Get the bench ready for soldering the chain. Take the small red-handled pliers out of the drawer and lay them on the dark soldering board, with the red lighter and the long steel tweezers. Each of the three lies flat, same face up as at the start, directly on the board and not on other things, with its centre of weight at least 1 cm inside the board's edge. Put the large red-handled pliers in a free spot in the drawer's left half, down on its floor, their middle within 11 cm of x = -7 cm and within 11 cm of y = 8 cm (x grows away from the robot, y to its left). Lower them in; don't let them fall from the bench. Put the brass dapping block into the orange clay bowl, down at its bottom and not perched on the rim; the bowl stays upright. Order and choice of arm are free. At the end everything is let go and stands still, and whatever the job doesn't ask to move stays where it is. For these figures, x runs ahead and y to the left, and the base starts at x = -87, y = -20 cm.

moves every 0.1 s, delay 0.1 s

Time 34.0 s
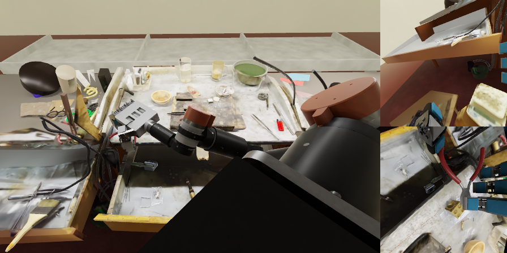C544 R440633375497599510529511405069e551627346 L354691232420539545551507586144e403641160 E456545

R521538458499510499500
R522545465499509500500
R523552476500509500500e519507473
R522555485500508499500e514504483
R522556493501508498500
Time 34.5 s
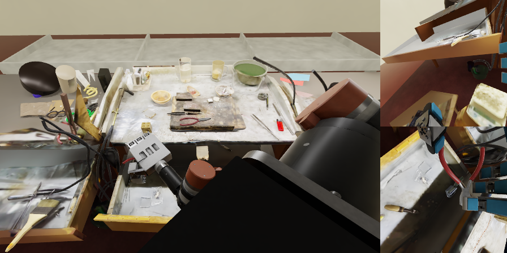C544 R453657355498600510508510401069e559635320 L354691232420539545551507586144e403641160 E456545

R521556496500509499500
R521556501500508499500
R521556505500508499500
R520554510501507499500
R519552513501505499500
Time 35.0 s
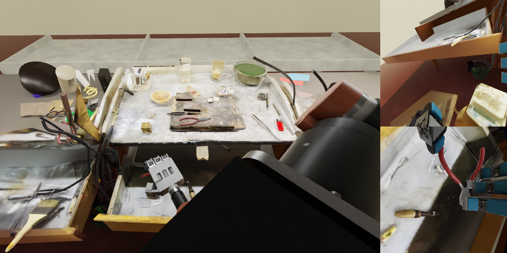C544 R464689355499600509492509401069e559635313 L354691232420539545551507586144e403641160 E456545

R517544513497503497500
R514537512494501495500
R509528508495500497500
R504521504497500499500
R502515502
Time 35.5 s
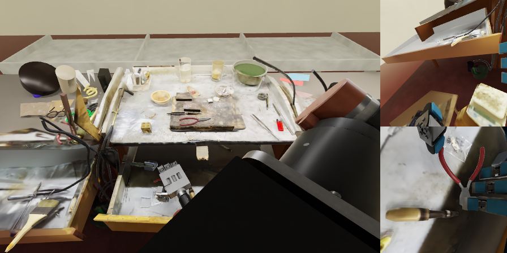C544 R471709361504600503489503401069e553634313 L354691232420539545551507586144e403641160 E456545

R500509501
R498503501501500499537
R500502500500500500537e496500504
R499499499500500500520
R499499499499500500511
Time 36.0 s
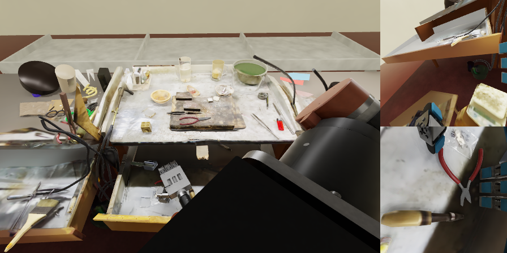C544 R472713361504600501488502401097e548631314 L354690232420539545551507586144e403641160 E456545

R499499499499500501505
hold
hold
hold
R501493500500499499505
R502485499499499499505
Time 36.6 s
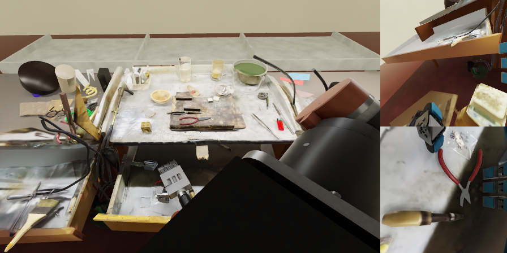C544 R472711360505600501488501401104e550632316 L354690232420539545551507586144e403641160 E456545

R503483498499500501505
R502483496
R502476490501502501489
R503468484503503501489
R503457486503505501487
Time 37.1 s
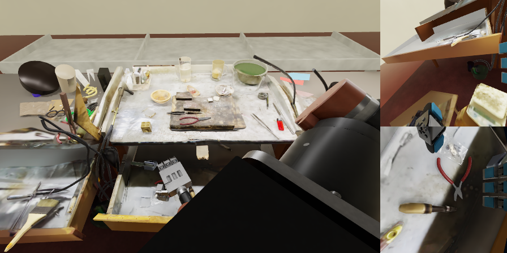C544 R473699357504600502487503401100e559635319 L354690232420539545551507586144e403641160 E456545

R503448491502507500490
R502444496499509500489e494499500
R501441500497511500492
R505442507497512500490
R511444512497512500493
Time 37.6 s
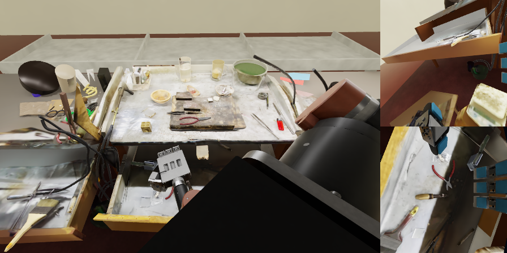C544 R476669355507600502470504405074e558635318 L354690232420539545551507586144e403641160 E456545

R520450519500514500492
R527455524502516501494
R533463528503516501493
R537469532504517500495e495497520
R539473533504516499494e498498521
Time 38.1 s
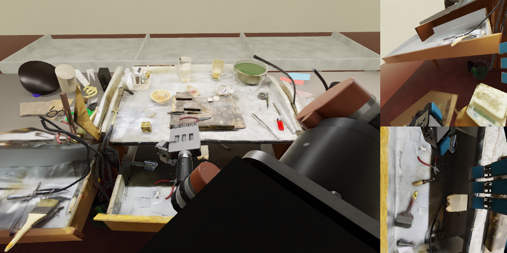C544 R491645368509600502444506418056e552633322 L354690232420539545551507586144e403641160 E456545

R540474534504515500500
R544478533504516500494
R545480533504516500495
R547484531503516500494
R550488529502517500495e510504503
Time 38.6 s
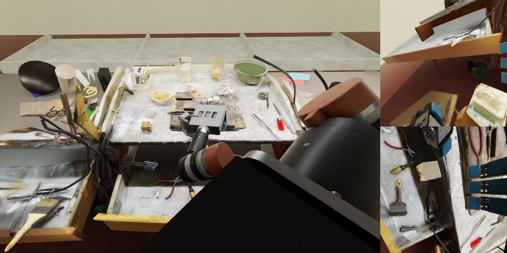C544 R516632386512599506421513440042e554632332 L354690232420539545551507586144e403641160 E456545

R552493527500518500494e511505499
R554499523498518500495
R555500522499518500494
R556502521500519500495
R557505519500519500494e512504502
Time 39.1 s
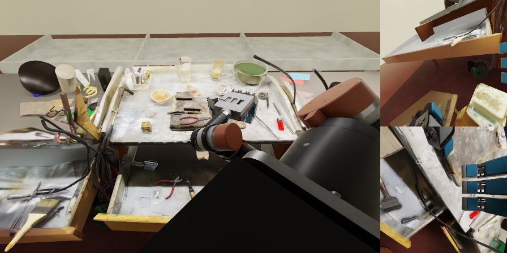C544 R542629398513599501407513467030e560634337 L354690232420539545551507586144e403641160 E456545

R557506517499520500495e510505499
R558510512499520498500
R558510510501520496500
R557512506501520496500e513504501
R555513504502520496500e508504497
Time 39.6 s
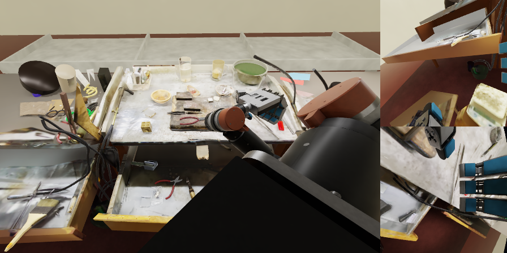C544 R577633406516599496402516508020e569635341 L354690232420539545551507586144e403641160 E456545

R545513501501517496500
R537509502500514497500
R520504501500507499500
R504501500e496502496
Re494502495
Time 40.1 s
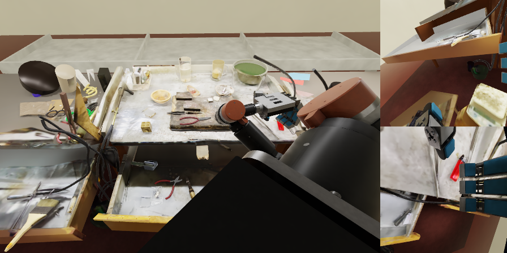C544 R596638407520598493407521531020e573636342 L354690232420539545551507586144e403641160 E456545

hold
hold
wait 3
R502511499
R505523497
R504523497
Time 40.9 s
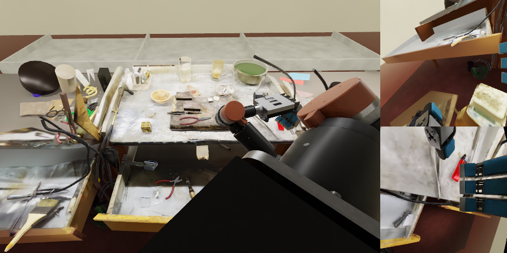C544 R597641407520598494407520531020e572636340 L354690232420539545551507586144e403641160 E456545

R502518498e496504488
R501511499e494503490
R500507498
R500503499
hold
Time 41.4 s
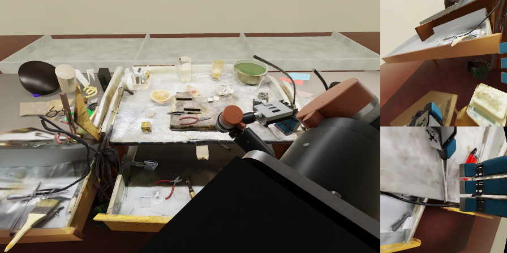C544 R597648407520598494407521531019e572638336 L354690232420539545551507586144e403641160 E456545

hold
hold
R494501492
R488501485
R487501484
R487501484
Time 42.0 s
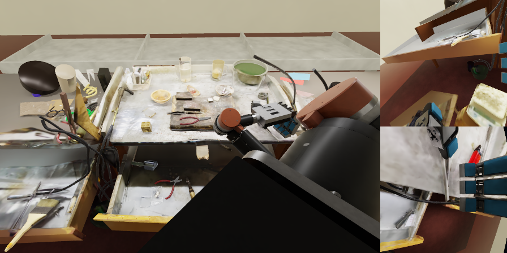C544 R594648403520598494407521531019e570638333 L354690232420539545551507586144e403641160 E456545

R486501483
R486501483
R486501483
R486501483
R492501491
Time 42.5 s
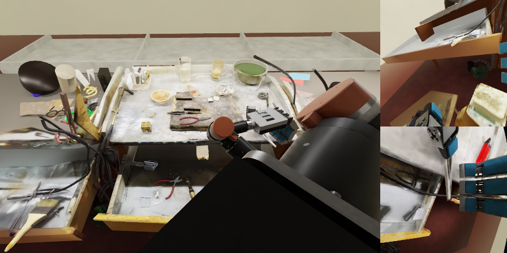C544 R587648393520598494407521531019e566638328 L354690232420539545551507586144e403641160 E456545

R498501498
hold
hold
R501494497500499501500
R501487494500498502500
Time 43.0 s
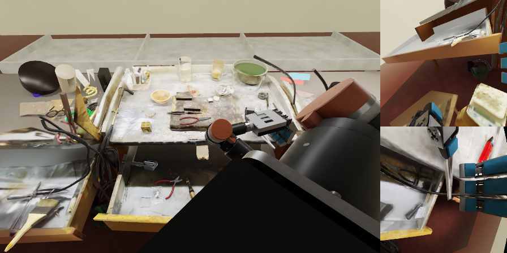C544 R586648392520598494407521531019e566638325 L354690232420539545551507586144e403641160 E456545

R503493485502493508506
R506501476503488513505
R507504475502489512506
R504507479503493506505e521488458
R502504488501496503500e517478471
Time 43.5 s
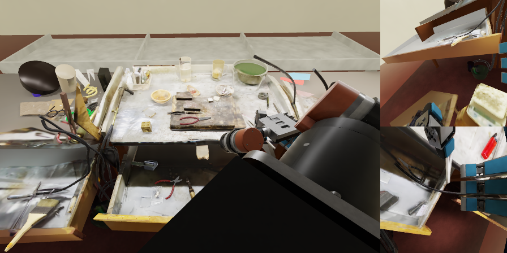C544 R588646382504600501401504517026e574639311 L354690232420539545551507586144e403640160 E456545

R503497494498497504500 L501497500
R503501496499497503500
R503508494499498501500 L500503500
R502513496e518499507 L500508500
R501514499e517500512 L500507500
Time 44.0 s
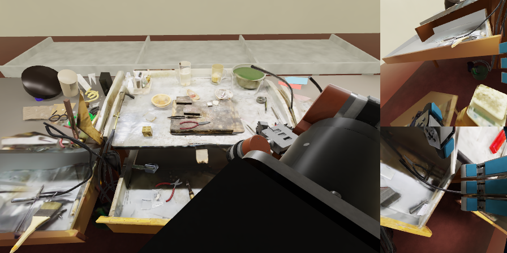C544 R586658376498600500400498509027e581639299 L355697224419540543549506587144e406641153 E456545

R503509502501500505489 L500506500
R505506499501500510488 L500503500
R505504499501500507491
R506501498500500502492
R504500499500500500494
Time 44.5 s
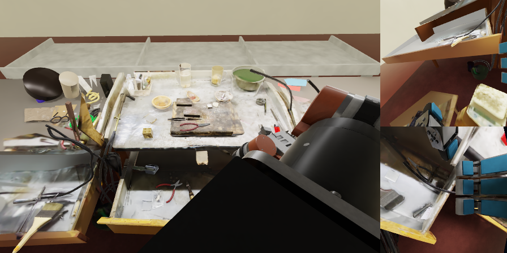C545 R588669373488599502401488511006e588643296 L353704224419540544550507586144e403645153 E456545

R501499500500500500494e505500507 L500504500
Re505500507 L500504500
L500503500
hold
hold
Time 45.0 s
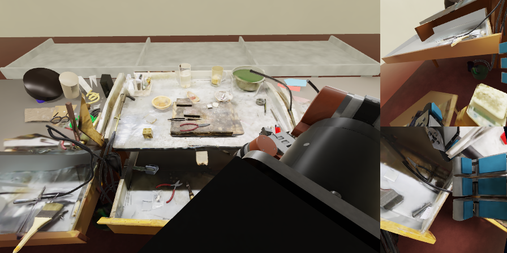C545 R588670372488599502401488511000e590642297 L353705224419539544550507586144e403645153 E456545

hold
R500498500
R500494500
R500492500
R501488500 L500498500
R500487500
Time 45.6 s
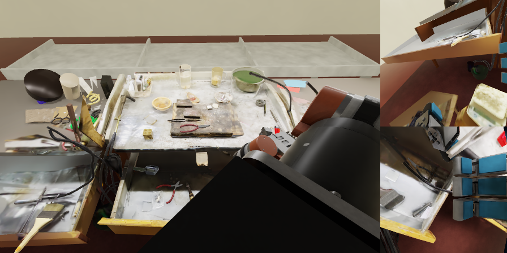C545 R590667373488599502401488511000e592640298 L355705225419539544550507586144e404643154 E456545

R500491500
R500497500 L501502499
L500504500
L500504500
L500502500
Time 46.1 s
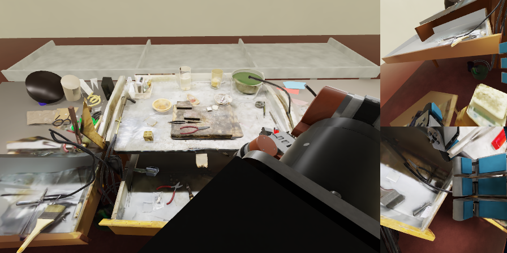C545 R590669378488599501401488508000e593641303 L359709224418539542548507587144e409644155 E456545

hold
hold
hold
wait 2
R500503498500501500500
R501506497500502500500
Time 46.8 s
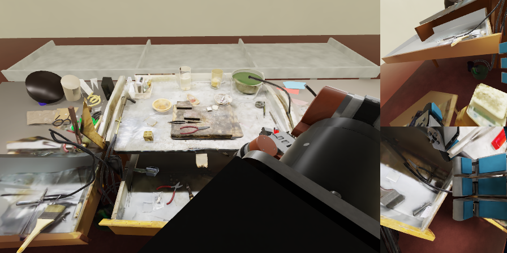C545 R590669378488599502401488509000e593641303 L359709224418539542548507587144e409644155 E456545

R501506496500503500514
R501506496500503500506
R501506497499502500500
R501505496499502500500
R500502498500501500513
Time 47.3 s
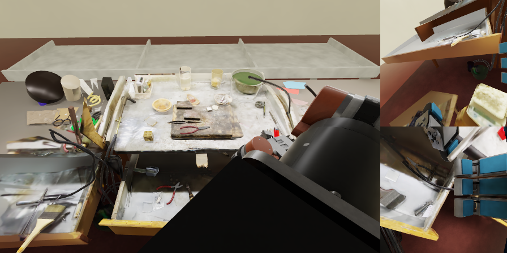C545 R590673376488599501402488513001e592641303 L359709224418539542548507587144e409644155 E456545

R498498500500500500512
R498496501500500497513
R498496501499500495509
R498498500499500497505
hold
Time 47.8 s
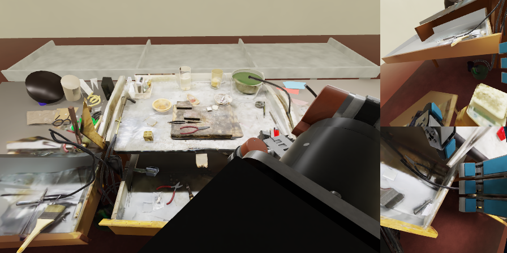C545 R590672376493600501401493514018e590642304 L359709224418539542548507587144e409644155 E456545

hold
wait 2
R500501500501502503493
R500502499502504505493
R501502499501502503493
R501502499
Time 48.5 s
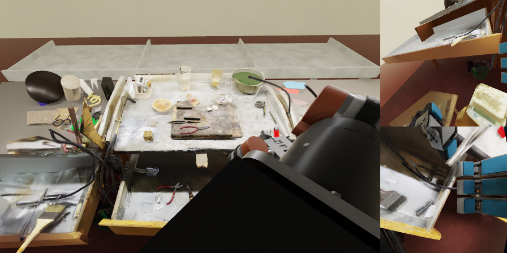C545 R590673376489599503402489517010e589642304 L359709224418539542548507587144e409644155 E456545

R501501499500500501493
R501500500500500501493
hold
hold
hold
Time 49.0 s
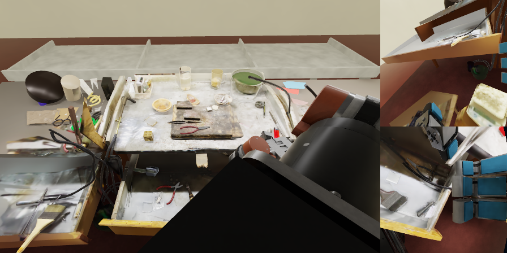C545 R590673376487599503402487517000e590642303 L359709224418539542548507587144e409644155 E456545

hold
R500498500
R500497500
R500495500
R500492500
R500489500
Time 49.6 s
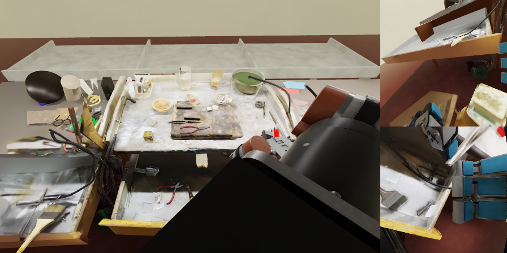C545 R590672376488599502402487517000e590642303 L359709224418539542548507587144e409644155 E456545

R500487500
R499493501
R499498501
hold
hold
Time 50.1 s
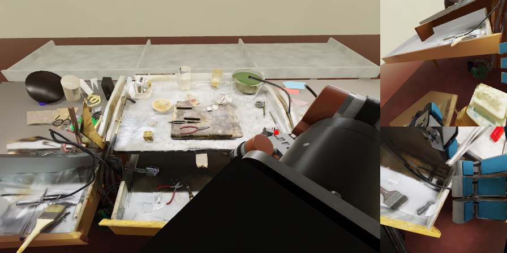C545 R590668376487599503402487517000e589642304 L359709224418539542548507587144e409644155 E456545

R489496506500498500500
R477492512500496500500
R467489517500493500500
R461488521500490500500
R457488523500488500500
R454488524500488500500
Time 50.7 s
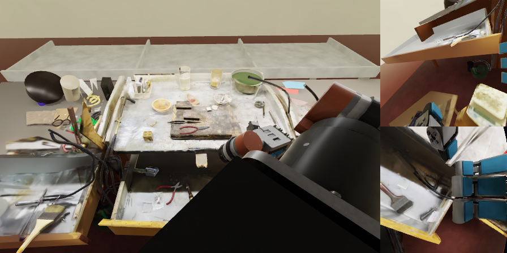C545 R574664384488599500401488504000e580643311 L359709224418539542548507587144e409644155 E456545

R455489524500488501500
R456490523500488501500
R463495520501492500500
R469500517501496500500
R482506509
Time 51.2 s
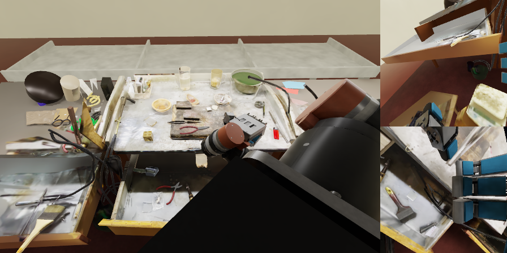C545 R551660395488599498402488484000e569642320 L359709224418539542548507587144e409644155 E456545

R493511503e502499511
R498511501e506499510
R500507501
R500504500500500500514
R500500500499500500509
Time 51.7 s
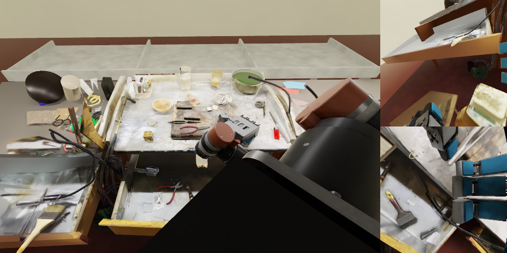C545 R547665397488599498402488484002e567642324 L359709224418539542548507587144e409644155 E456545

R499497499499500499507
R499496500e501499507
R499497500e502499506
R500498501
hold
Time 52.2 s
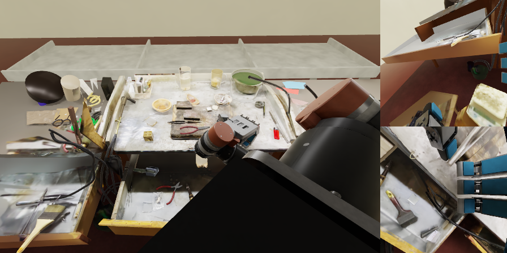C545 R547664397488599497402488484011e567641326 L359709224418539542548507588144e409644155 E456545

hold
R498492499501499497509
R497484499502499495509
R499483500501500497505
R502483501
R514485502500502498500
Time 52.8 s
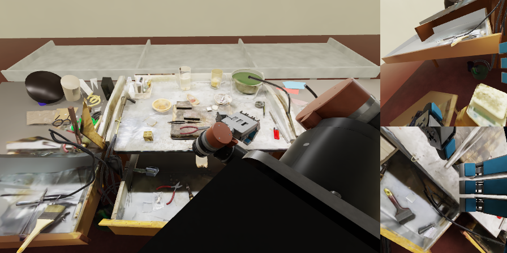C545 R547658396494600499402494483019e566641327 L359709224418539542548507588144e409644155 E456545

R525487502500505497500
R538491503499511493500
R549495504498516488500e501500503
R554497505498518486500e501500502
R556501503498519487500
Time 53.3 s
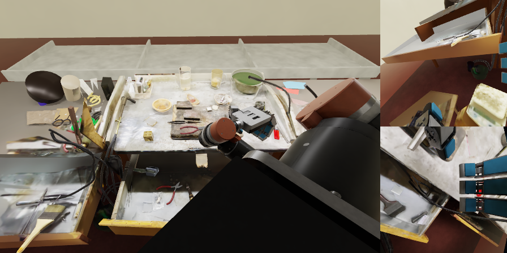C545 R567653399508600497400508503020e568641330 L359709224418539542548507588144e409644155 E456545

R558501504498519486500
R559501505497519486500
R557501505498518487500e502499511
R555500505498517487500e499499509
R545503501498511493500
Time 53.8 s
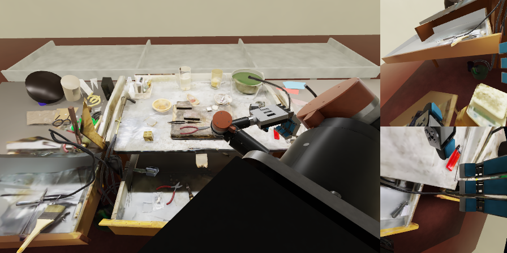C545 R599654402532594486413534536020e572641337 L359709224418539542548507588144e409644155 E456545

R537501502499505497500
R520500501
R505499500e497501497
Re495501496
hold
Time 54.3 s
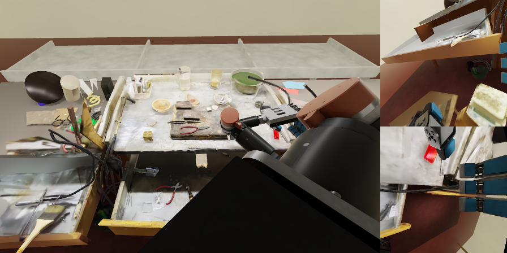C545 R611654403535592482418540542020e576641339 L359709224418539542548507588144e409644155 E456545

hold
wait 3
R500511500
R501523500
R501521499
R501517499
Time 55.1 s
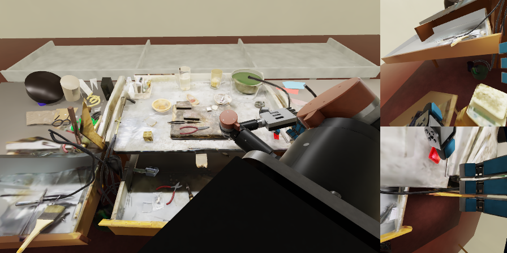C545 R611660403535592483418539542020e575641338 L359709224418539542548507588144e409644155 E456545

R500510500e490501496
R500504500e490501495
R499503499
hold
hold
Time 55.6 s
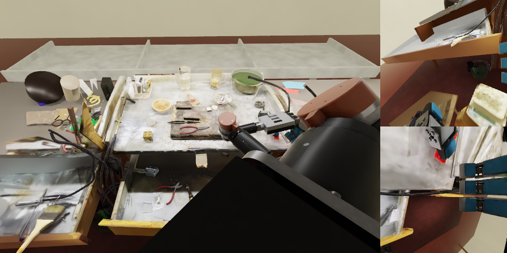C545 R611665403535592482418539542020e571641337 L359709224418539542548507588144e409644155 E456545

hold
R490501499
R481501499
R478500499
R477500499
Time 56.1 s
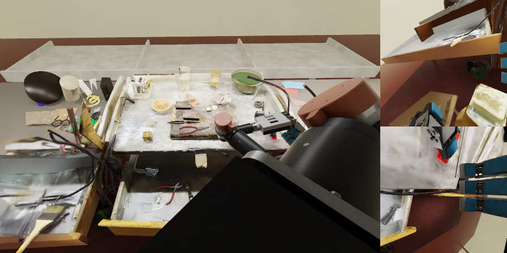C545 R606665402535592482418539542019e568640338 L359709224418539542548507588144e409644155 E456545

R477500500
R478499500
R478499499e479494500
R477500499e478494500
R487501499
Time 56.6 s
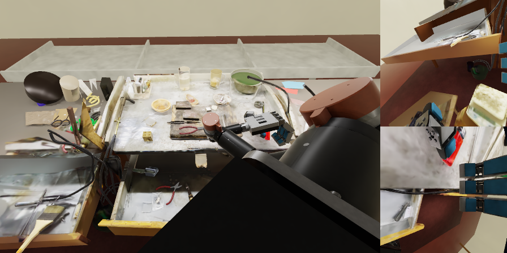C545 R594665402535592482418539542020e559638339 L359709224418539542548507588144e409644155 E456545

R497499501
hold
hold
hold
R501493500
R501486500
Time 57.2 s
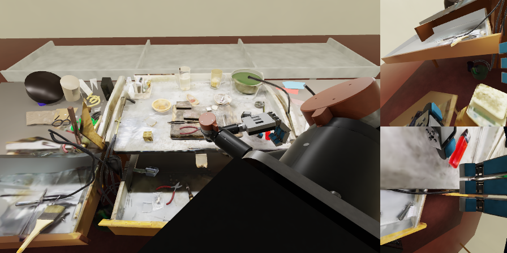C545 R592664402535592482418539542020e557637339 L359709224418539542548507588144e409644155 E456545

R502489501501498504500
R503493503500495507500
R505495503500493510505
R506496503500491513505
R507496503500490514509
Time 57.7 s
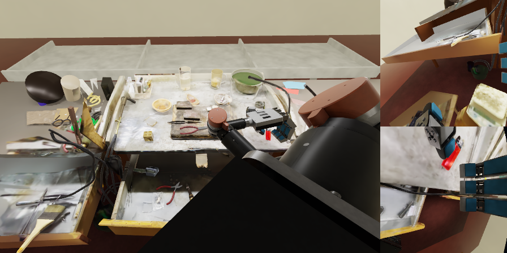C545 R594660403524596484410528534022e561640333 L359709224418539542548507588144e409644155 E456545

R507496503500490515507
R507496503500491513505e525505495
R508495504500493510500e527503501
R505496503500496505500
R501499501
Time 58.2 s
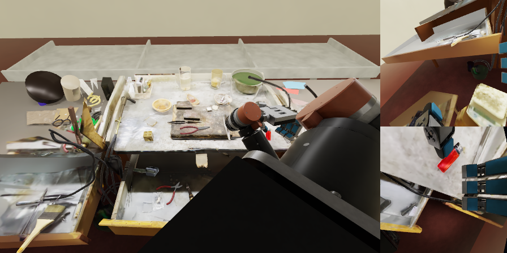C545 R597658405504599485402507519031e572643328 L359709224418539542548507587144e409644155 E456545

hold
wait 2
R499510500500502499500
R499521499500503499500
R499520499
R499517499
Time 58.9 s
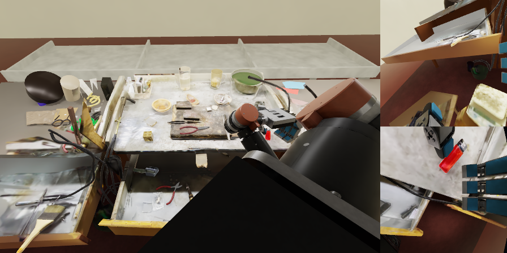C545 R597663405504599486402507521031e572643328 L359709224418539542548507587144e409644155 E456545

R500511499e508500502
R501505499e510499504
hold
hold
hold
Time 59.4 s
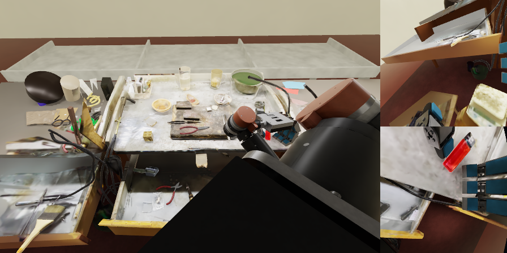C545 R597668405504599485402507521031e575643328 L359709224418539542548507587144e409644155 E456545

hold
R500501500501500501495
R500502500501500503495
R501503500501500505491
R502503500502500505494
R502501499501500503493e510500502
R501500499500500501492e509499505
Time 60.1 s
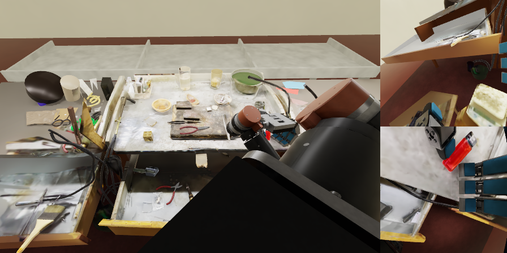C545 R597669405497599487402500521017e576644327 L359709224418539542548507587144e409644155 E456545

R501499501500500500495
hold
hold
R500499500
R500498500
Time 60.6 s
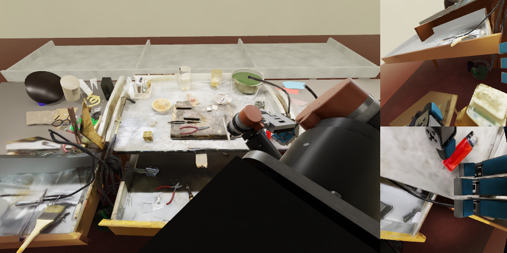C545 R597669405497599487402500521006e578643329 L359709224418539542548507587144e409644155 E456545

R500498500
R500495500e506498505
R500492500e506498506
R500489501
R500488501
